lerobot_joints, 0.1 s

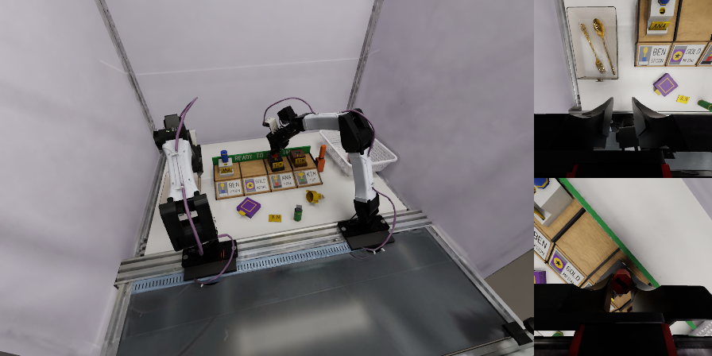R joints 28 116 93 -25 -13 -15, 444 -31 118, 46 51 -72, 75 -67 1, 32. L joints 9 55 66 -66 6 8, 209 327 227, 58 0 -81, 0 -100 0, 38. Camera -432 176 756, 72 -14 -68, -19 -98 0
{"right_j1.pos": 28.3, "right_j2.pos": 116.2, "right_j3.pos": 93.3, "right_j4.pos": -25.3, "right_j5.pos": -13.3, "right_j6.pos": -14.9, "right_grip.pos": 36, "left_j1.pos": 9.4, "left_j2.pos": 55.3, "left_j3.pos": 66.2, "left_j4.pos": -65.8, "left_j5.pos": 6.0, "left_j6.pos": 7.5, "left_grip.pos": 42}

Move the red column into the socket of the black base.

{"right_j1.pos": 28.2, "right_j2.pos": 116.2, "right_j3.pos": 93.2, "right_j4.pos": -24.7, "right_j5.pos": -13.6, "right_j6.pos": -14.7, "right_grip.pos": 56, "left_j1.pos": 9.4, "left_j2.pos": 55.3, "left_j3.pos": 66.2, "left_j4.pos": -65.8, "left_j5.pos": 6.0, "left_j6.pos": 7.5, "left_grip.pos": 43}
